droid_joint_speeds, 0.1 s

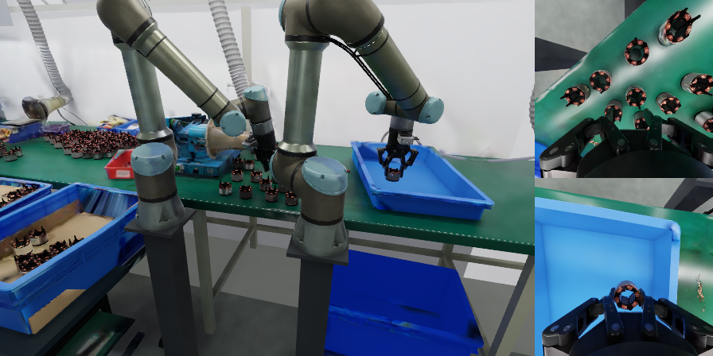R joints 42 -87 125 -129 -90 -55, 388 -480 86, 0 0 -100, -13 99 0, 49. L joints 26 -94 141 -151 -85 -27, 313 -41 75, 18 -16 -97, 59 81 -3, 67. Camera -747 -286 519, 89 22 -40, 24 -97 0

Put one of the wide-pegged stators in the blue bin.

[0.01, 0.22, 0.11, -0.35, 0.00, 0.01, 0.58, -0.06, 0.21, -0.24, 0.11, -0.06, 0.29, 0.24]
